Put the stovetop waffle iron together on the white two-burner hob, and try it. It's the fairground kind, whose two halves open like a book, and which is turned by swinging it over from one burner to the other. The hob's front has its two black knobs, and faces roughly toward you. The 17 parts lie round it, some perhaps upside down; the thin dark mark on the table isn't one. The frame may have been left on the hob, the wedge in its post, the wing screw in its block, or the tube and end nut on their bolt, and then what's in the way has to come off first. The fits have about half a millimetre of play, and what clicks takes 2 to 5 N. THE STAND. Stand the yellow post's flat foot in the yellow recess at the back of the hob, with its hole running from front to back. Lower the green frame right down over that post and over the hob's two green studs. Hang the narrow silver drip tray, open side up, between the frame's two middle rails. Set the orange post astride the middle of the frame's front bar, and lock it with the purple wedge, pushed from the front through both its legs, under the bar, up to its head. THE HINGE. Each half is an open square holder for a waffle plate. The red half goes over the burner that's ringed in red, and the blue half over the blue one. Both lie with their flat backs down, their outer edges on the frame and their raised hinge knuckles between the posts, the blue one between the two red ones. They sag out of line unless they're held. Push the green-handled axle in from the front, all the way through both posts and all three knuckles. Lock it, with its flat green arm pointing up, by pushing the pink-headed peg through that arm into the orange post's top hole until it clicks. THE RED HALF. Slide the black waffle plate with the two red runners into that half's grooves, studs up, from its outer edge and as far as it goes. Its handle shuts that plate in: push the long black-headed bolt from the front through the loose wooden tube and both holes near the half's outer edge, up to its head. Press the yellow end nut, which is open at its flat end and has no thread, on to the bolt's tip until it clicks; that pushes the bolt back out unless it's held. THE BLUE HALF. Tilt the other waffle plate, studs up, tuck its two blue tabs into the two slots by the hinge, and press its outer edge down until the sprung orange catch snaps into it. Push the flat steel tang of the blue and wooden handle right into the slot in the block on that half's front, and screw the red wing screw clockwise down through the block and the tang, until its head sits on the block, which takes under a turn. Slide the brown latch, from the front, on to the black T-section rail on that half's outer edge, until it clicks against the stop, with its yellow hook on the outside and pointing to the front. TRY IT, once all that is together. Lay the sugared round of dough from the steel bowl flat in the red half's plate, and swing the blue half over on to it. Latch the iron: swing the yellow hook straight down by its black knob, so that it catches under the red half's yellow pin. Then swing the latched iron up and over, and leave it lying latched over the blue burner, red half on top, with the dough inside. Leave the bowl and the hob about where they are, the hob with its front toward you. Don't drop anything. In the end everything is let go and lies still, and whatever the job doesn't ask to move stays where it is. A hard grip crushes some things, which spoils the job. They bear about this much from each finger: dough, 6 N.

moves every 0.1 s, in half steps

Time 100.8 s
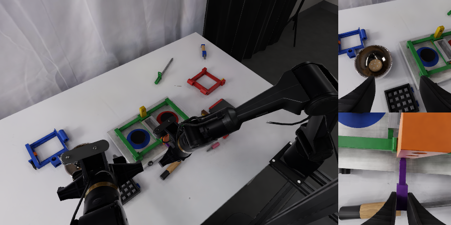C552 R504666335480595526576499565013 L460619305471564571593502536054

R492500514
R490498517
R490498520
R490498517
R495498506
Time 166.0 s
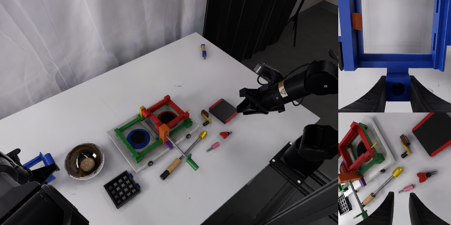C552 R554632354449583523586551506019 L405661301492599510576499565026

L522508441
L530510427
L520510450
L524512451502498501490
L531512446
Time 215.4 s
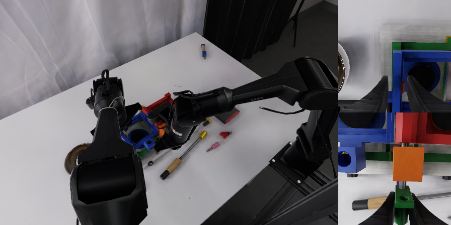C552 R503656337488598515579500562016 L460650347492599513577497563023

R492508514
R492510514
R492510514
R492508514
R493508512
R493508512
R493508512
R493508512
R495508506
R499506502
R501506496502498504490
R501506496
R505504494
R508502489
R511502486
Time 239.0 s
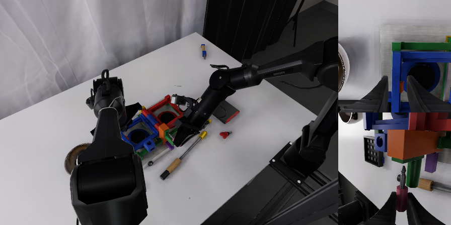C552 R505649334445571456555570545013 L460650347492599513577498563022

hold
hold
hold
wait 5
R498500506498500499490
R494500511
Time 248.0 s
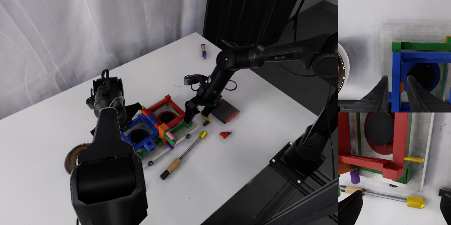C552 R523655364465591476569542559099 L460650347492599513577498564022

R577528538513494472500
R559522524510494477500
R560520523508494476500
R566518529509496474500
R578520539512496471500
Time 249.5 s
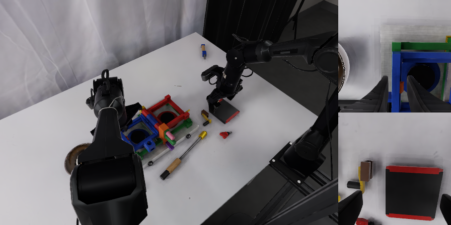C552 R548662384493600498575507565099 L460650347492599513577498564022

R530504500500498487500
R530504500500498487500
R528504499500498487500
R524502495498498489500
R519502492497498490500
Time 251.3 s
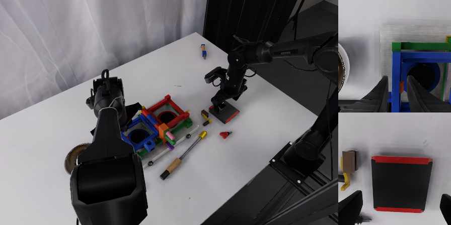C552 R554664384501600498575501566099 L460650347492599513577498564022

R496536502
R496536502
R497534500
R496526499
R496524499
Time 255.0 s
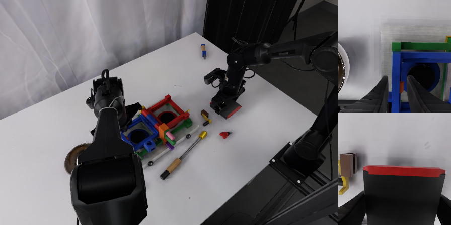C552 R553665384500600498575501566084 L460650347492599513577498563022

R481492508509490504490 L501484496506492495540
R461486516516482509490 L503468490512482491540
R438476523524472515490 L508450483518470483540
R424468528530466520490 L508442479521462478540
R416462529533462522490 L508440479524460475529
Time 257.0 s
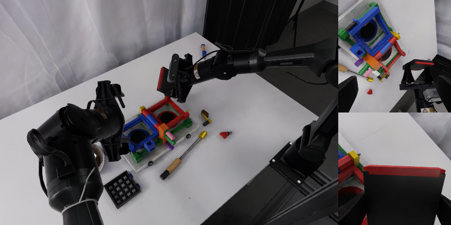C552 R497633385435566538515462591084 L471606328513574566488435575097

R441468466523474520490 L492500504504492495500
R444476458521474518490 L492504504501494498500
R441480448522472521490 L492502504
R451486456517476518490 L492502504
R450486447517474518490 L493504502
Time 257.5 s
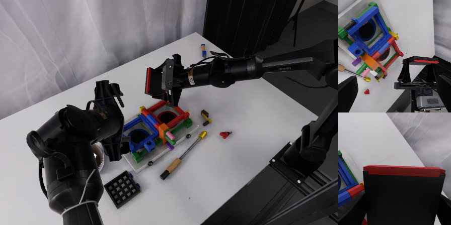C552 R487627377421552534506452587084 L471605329512573567485434574097

R447484438517470520490 L496504502
R455488446517474518490
R456488435516472519490
R457486428514470521490
R464488435511474518490
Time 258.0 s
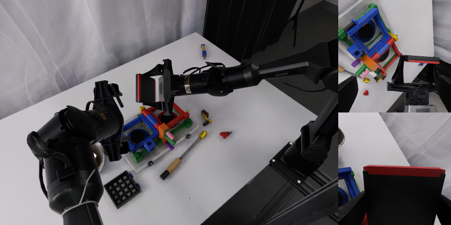C552 R479623367411539524497443582084 L471606329512573568485434574097

R465486426510472520490
R466486419512468521490
R471488426508472519490
R476490425507472518490
R480492430505474516490
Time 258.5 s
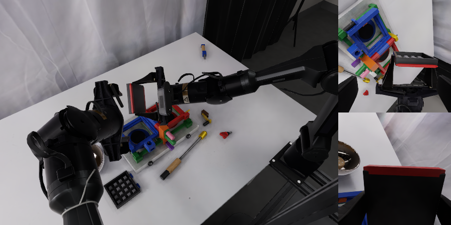C552 R474620354404527511491437577084 L471606329512573568484434574097

R483492432505476516490
R486494439504478515490
R489498454502484511490
R493500462501486508490
R494502465502488507490
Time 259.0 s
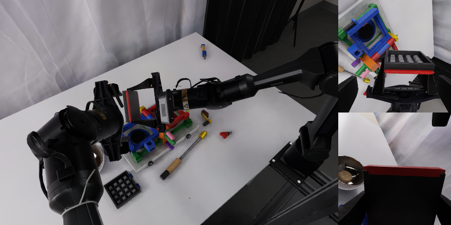C552 R472618346402520502488435575084 L471606329512573568484434574097

R494502465502488507490
R495502466501488506490
R495502466502488507490
R495502466501488506490
R495502466500488507490
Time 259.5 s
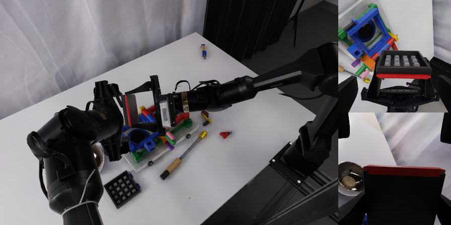C552 R472617342402517497486433573084 L471606329512573568484434574097

R496504475501490506490
R497506480499494504490
R498508483
R498508486
R497506488
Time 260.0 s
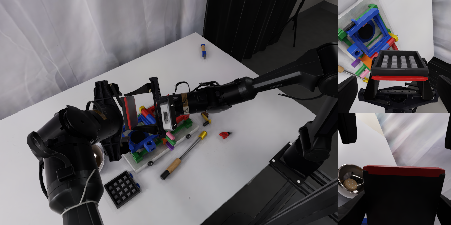C552 R472617341401516495485432572084 L471606329512573568484434574097

R497504490
R497504490
R499502494
hold
hold
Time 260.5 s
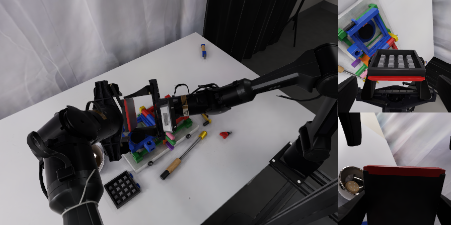C552 R471617339401515494485433572084 L471606329512573568484434574097

hold
hold
L503512512502502501500
L507522520
L506524522
L509522522
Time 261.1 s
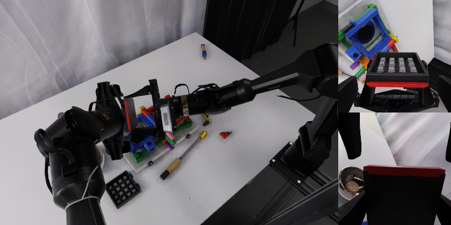C552 R471617339401515494485433573084 L471609331511573568484434573097

L507518520
L507516518
L505512514
L506512512
L506512512
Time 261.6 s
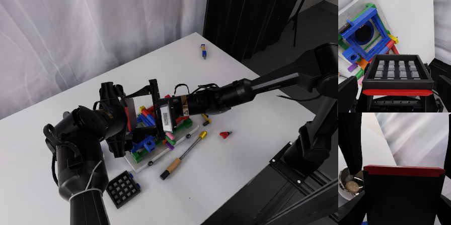C552 R471617339401515494485433573084 L471611334511573568485434573097

L506512515
L506514515
L504508511
L505506506
L505502504
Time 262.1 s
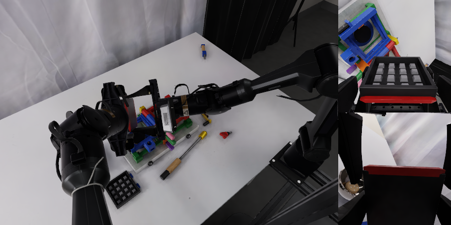C552 R471617339401515494485433573084 L471613335511573568485434573097

L505502504
L505500504
L505500504
L503500502
hold
hold
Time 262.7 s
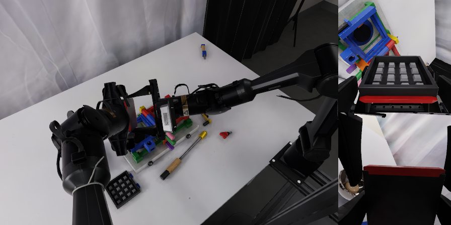C552 R471617339401515494485433573084 L472613336511573568485434573097

hold
hold
L500500500502500501472
L500500500502500501472
L500500500502500501485
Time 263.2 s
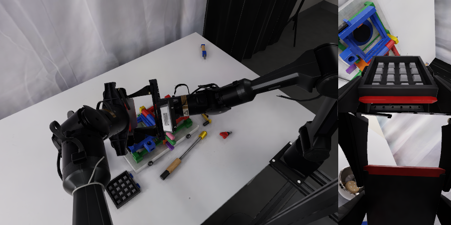C552 R471618339401515494485433572084 L472613336511572568485434573084

L500500500502500501487
L500498500502500501487
L500498500500500500487
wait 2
R500498500500500500514
R500498500500500500510
R500498500500500500506
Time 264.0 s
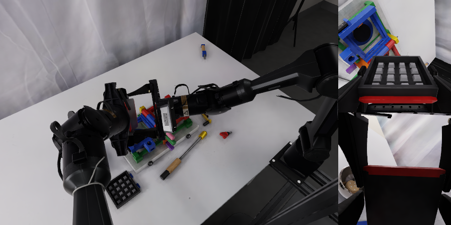C552 R471618339401516494485433572094 L472614336512572568485434573084

hold
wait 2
R521496506
R540492510
R545494526491508496504 L500490500499508512490
R538494546485518494500 L497480500497514520490
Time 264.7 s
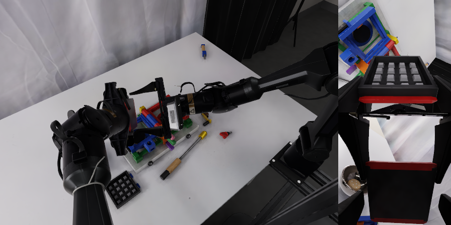C552 R476616341401516495486435575096 L472613336510573568488433573084

R518500563474528491500 L496476499497522530490
R505508576468534489500 L494478498495526536490
R499512582464536488500 L491486498492526541490
R497508580464536488500 L487490498490526543490
R498512576461534488500 L484494498492524544490
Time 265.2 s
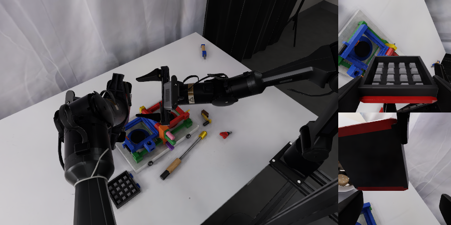C552 R477616354403522512500453588097 L470608336502576565517436575084

R500518573460534487500 L481498498492524544490
R502524567458532489500 L482500501492524544490
R505526564458532489500 L480498503492524544490
R506526559458532489500 L481500506494524545490
R508526556458530489500 L480500507494524545490
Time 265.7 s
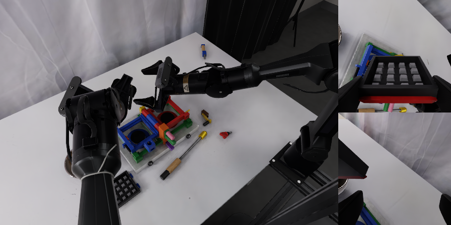C552 R477617366409532525519478596097 L466608336490578562546449572084

R509526552457530490500 L480500510494526545490
R510526547456530492500 L480498513496526545490
R512526541456528492500 L482496514496526545490
R512526537456526492500 L485496516496526545490
R512526531456526492500 L488500516495526544490
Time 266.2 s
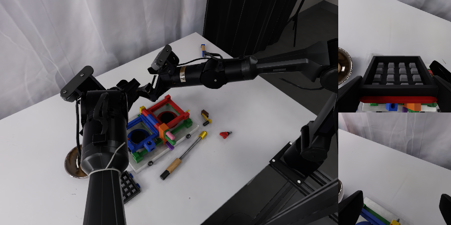C552 R478619373415542531535503593097 L463607338479576562569466564084

R511524528455526494500 L489502514495526544490
R510524523455524494500 L491504516495528544490
R512524521455524494500 L494504515495528544490
R511522516456520492500 L497506518493530542490
R510520513452522494500 L500506517494530541490
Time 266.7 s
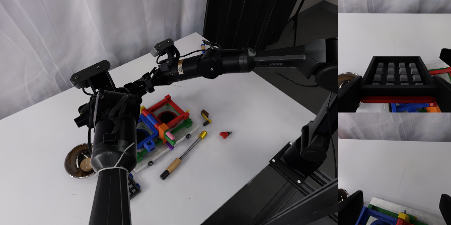C552 R480621377421555529552533579097 L462607341469570565587493549084

R510518507452520494500 L504506518494530541490
R509516502452520497500 L507506518494530541490
R508516496452518497500 L508506519494532541490
R506512495451516496500 L511506518494532541490
R506510492451514496500 L514506518494532541490
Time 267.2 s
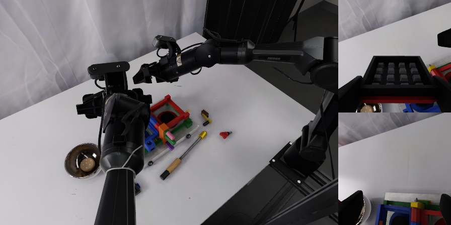C552 R481621376425563520561555556097 L463607344466563570594519529084

R506506489451514496500 L517508520494532541490
R505504484450514497500 L520508520493532540490
R503500480450512497500 L523508520493532540490
R504496475450510497500 L525508516493534540490
R502492474450508497500 L527508518493534540490
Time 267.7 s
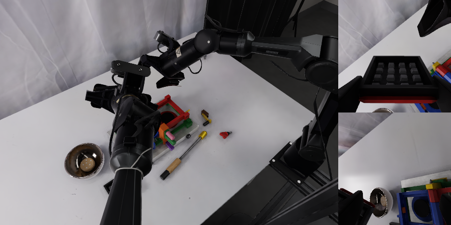C552 R481619373426567505565570528097 L467607347466557575589544508084

R504488471450506497500 L530510517494534538490
R503484470448506496500 L532510517494534538490
R504480465447504498500 L535512514494534538490
R505474464447502498500 L536512515494534538490
R505474466452500497500 L532512511494530531490
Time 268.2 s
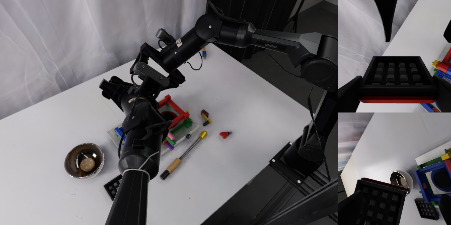C552 R481612366425565486565576500097 L473607350470551581575565487084

R506478469460498497500 L524510508496522522490
R506482475467496498500 L518510506496516515490
R506490482474496498500 L513512502496512512490
R505492486480496497500 L509512502497508508490
R504494488484496498500 L506512499496504505490
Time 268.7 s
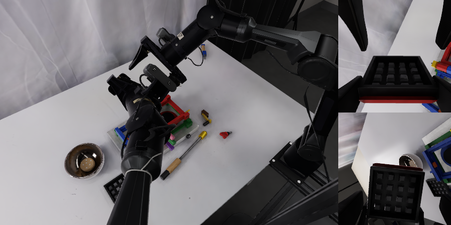C552 R481607362425561474565574485097 L475608351473549583567571480084

R506494489485496496500 L504510501
R506494489484496498500 L503510500
R506494489484496498500 L501510498
R505500494490498497500 L501506498
R504504495492498497500 L501506498
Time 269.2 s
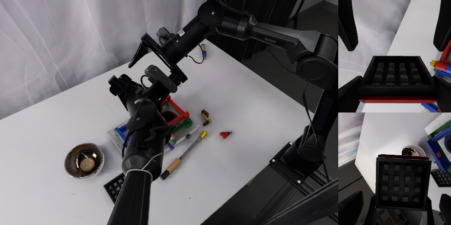C552 R482604360425558469565573480097 L476609351473550582566571478084

R504508498
R503508500
R503508500
R503508500
R503508500
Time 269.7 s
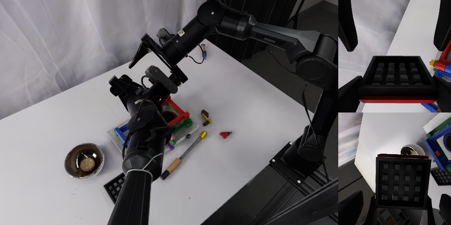C552 R482605360426558467566572479097 L476609351473550582566572478084

R502504501
hold
hold
hold
hold
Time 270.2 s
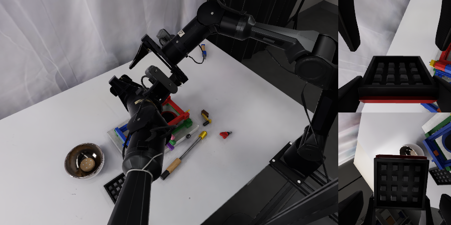C552 R482605360426559467566572479097 L476609351473550582566572478084

hold
R489508492
R478516486
R480516487
R475516486500500503500
R474514488
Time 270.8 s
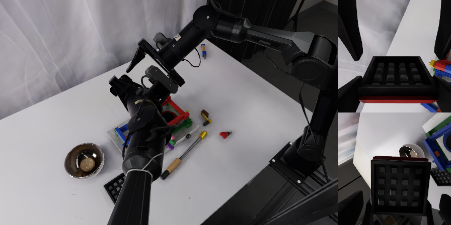C552 R479608359426559466566572479097 L476609351473550582566571478084

R479510492
R480512493
R482510494
R480508493
R482508491
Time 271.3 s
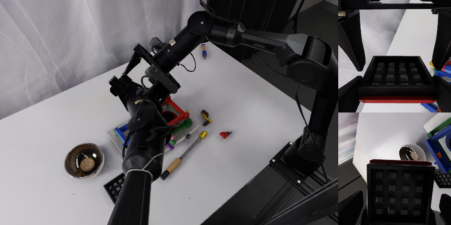C552 R476610357426558466567572479097 L476609351473550582566571478084

R482506491
R480508493500502503500
R484506495
R488502496
R492500497
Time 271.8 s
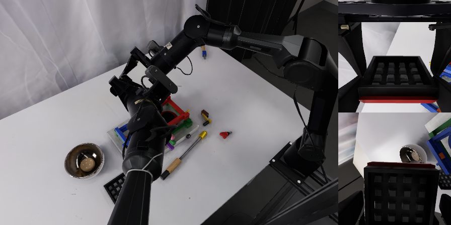C552 R474612356426558466566572479097 L476609351473550582566571478084

R494498498
R494498498
R496498499
R497498498
hold
